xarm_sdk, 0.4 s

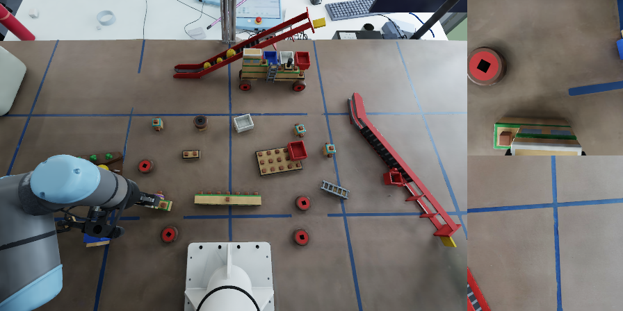R 435 -814 213, 0 10 -100, -4 -99 -10, 88. L 253 263 81, -2 0 -100, 20 98 0, 63. Camera 184 -5 699, 32 -2 -95, -3 -100 1
right.set_servo_cartesian([434.7, -813.8, 212.7, -174.5, 0.1, -2.2])
right.set_gripper_position(850)
left.set_servo_cartesian([252.9, 262.9, 80.7, -179.9, -1.0, 168.5])
left.set_gripper_position(614)

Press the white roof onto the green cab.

left.set_servo_cartesian([253.0, 263.7, 76.3, -180.0, -1.0, 168.4])
left.set_gripper_position(223)
